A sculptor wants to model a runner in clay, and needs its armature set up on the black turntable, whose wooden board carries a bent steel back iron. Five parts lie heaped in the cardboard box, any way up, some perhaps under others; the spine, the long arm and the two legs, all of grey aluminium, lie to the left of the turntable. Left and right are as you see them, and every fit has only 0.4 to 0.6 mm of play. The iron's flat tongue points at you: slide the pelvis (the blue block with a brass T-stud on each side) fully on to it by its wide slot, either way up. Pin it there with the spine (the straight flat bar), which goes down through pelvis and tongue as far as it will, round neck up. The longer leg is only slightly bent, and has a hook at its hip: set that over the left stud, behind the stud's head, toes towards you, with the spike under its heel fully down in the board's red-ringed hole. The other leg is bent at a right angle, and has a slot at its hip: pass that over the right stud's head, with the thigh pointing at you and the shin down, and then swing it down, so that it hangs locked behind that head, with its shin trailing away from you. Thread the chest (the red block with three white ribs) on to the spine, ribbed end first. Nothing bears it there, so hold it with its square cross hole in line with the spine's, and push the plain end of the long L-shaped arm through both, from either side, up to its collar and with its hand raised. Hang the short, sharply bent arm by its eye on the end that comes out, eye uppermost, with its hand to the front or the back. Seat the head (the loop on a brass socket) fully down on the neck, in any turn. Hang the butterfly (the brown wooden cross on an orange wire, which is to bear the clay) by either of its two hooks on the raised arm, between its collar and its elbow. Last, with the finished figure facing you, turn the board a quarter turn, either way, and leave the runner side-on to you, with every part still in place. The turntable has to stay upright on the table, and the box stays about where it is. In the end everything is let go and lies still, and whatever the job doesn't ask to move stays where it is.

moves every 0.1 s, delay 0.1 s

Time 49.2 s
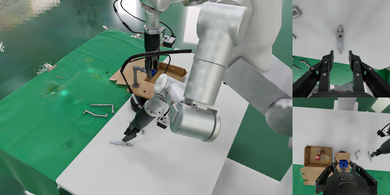C543 R509700507501600499457500410061e554612551 L477742445450586508515500599034e534642377

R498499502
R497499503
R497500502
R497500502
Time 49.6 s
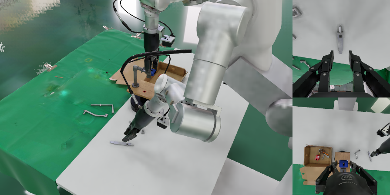C543 R509700508501600498458499409061e554612551 L477742445450586508515500599034e534642377

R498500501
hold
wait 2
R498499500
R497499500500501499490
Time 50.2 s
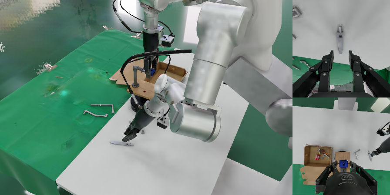C543 R508700508501600498457499410061e554612551 L477742445450586508515500599034e534642377

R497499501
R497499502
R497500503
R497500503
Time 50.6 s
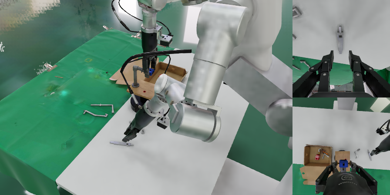C543 R507699509502600498457499410061e553612550 L477742445450586508515500599034e534642377

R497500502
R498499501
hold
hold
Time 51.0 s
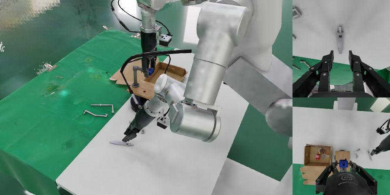C543 R506699509503600498457499410061e553611550 L477742445450586508515500599034e534642377

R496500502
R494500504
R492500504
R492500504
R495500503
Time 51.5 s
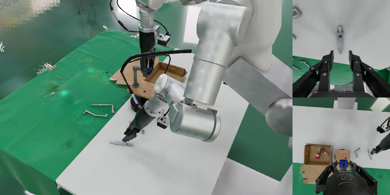C543 R504700510502600498457499410061e553611550 L477742445450586508515500599034e534642377

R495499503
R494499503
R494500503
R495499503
